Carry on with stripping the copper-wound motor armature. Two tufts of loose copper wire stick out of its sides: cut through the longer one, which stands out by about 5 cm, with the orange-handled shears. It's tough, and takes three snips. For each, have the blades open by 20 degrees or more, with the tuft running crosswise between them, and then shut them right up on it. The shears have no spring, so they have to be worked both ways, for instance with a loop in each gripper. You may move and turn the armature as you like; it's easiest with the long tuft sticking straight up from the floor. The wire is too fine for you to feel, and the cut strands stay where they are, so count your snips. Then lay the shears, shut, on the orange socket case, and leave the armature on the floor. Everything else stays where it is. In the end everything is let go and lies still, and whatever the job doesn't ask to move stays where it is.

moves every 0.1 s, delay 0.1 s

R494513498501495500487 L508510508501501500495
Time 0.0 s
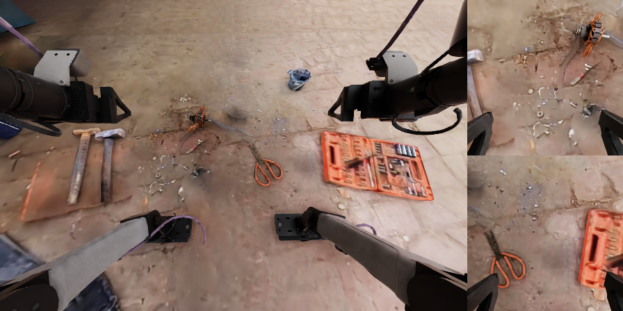C568 R571568306499590544600501500090 L423566304498589546600501502090

R489526496503490501487 L516520517501503500495
R487526495504489501493 L517521518
R484522498508486502487 L517520522503502500495
R483519502511484502487 L516520526505501500495
R480526501510482502493 L518526529505501500500
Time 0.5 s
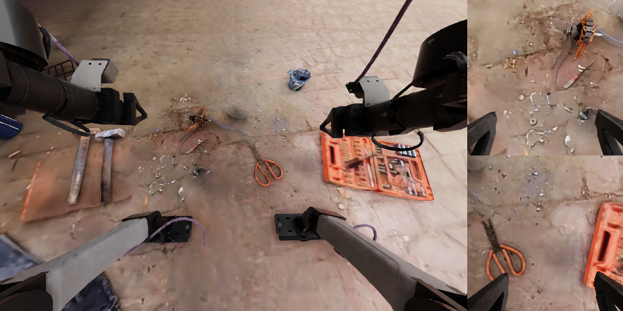C568 R568581302493590543599503510066 L430575310501589546600501496081

R484517503509485502500 L514520524504500500500
R483516505510485502486 L514518526505500500494
R481518505511483502486 L515519528505500500494
R478526501510481502493 L520525530505501499500
R481518502509484502500 L515521525503501499500
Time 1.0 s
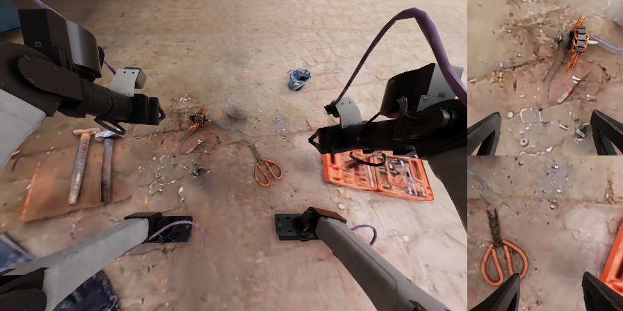C568 R563594299484588545596504526052 L439585318504588548600500492076

R481517504510484502487 L515520525504501499495
R480518504511483502487 L516519527505501500495
R477526501510481503492 L521524529505502500500
R481518502509484502500 L517521524504501500500
R481517503510484502489 L515520525504501500495
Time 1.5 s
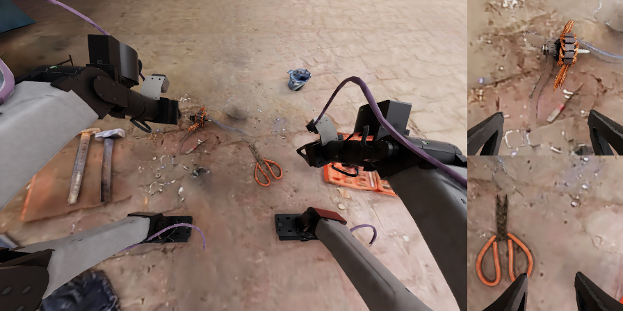C568 R557607296475586545591505542040 L446596326507587549599499487071

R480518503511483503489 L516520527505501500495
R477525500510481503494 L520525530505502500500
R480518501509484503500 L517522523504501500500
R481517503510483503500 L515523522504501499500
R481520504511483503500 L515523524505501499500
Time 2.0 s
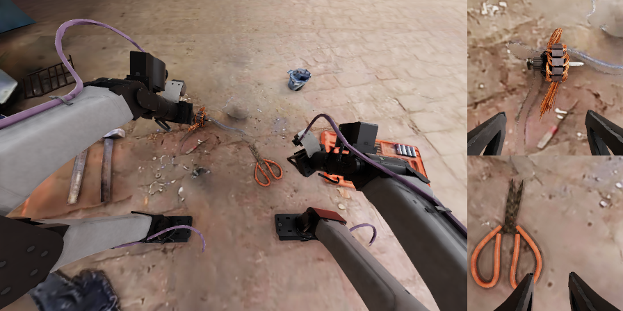C568 R552617295466582546583503556029 L453605334509585551599500484067

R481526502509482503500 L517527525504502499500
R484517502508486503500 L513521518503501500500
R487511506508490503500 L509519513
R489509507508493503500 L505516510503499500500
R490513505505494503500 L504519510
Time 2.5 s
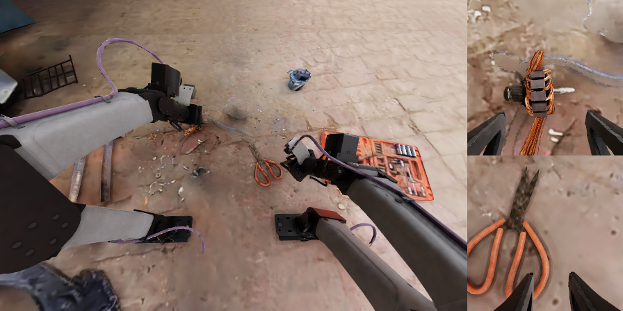C568 R549627294460580545575501566029 L458613340511584554598499481067

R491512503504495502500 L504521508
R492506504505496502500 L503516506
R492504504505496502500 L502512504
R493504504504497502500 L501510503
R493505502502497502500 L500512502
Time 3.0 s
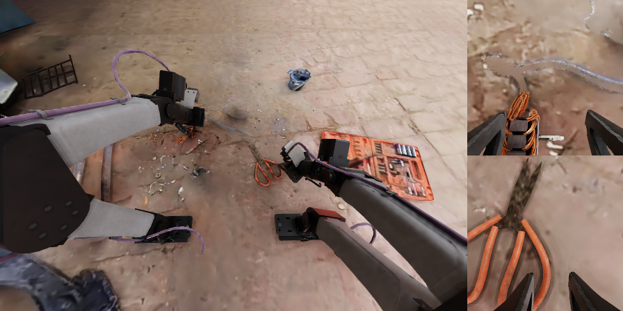C568 R548632294459579545574500567029 L459618342511583554598499482067

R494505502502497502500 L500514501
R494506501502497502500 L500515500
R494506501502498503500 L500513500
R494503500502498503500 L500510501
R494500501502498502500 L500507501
